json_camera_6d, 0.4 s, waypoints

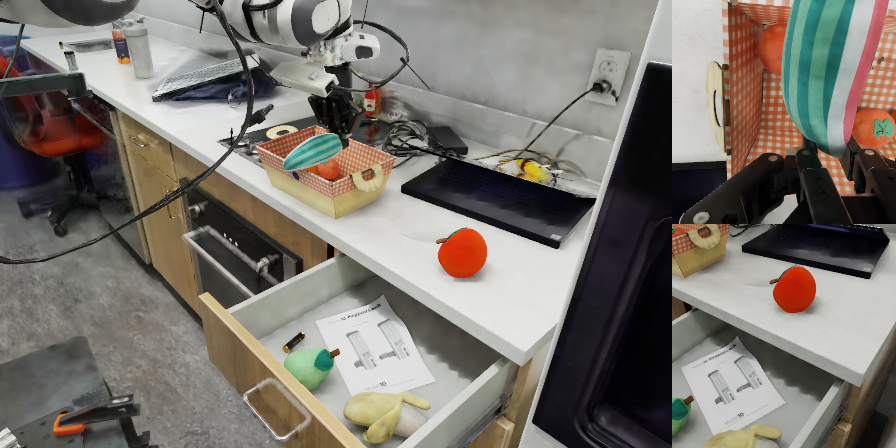R 7 -170 984, 10 78 62, -72 -37 58, 22. Camera 695, 0 -86 -51
{"arm": {"position": [0.007, -0.170, 0.984], "rotation": [-0.683, 0.505, -0.527, -0.724, -0.374, 0.580], "gripper": 0.022}}

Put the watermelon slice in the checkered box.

{"arm": {"position": [0.019, -0.183, 0.985], "rotation": [-0.876, 0.363, -0.317, -0.472, -0.513, 0.717], "gripper": 0.000}}
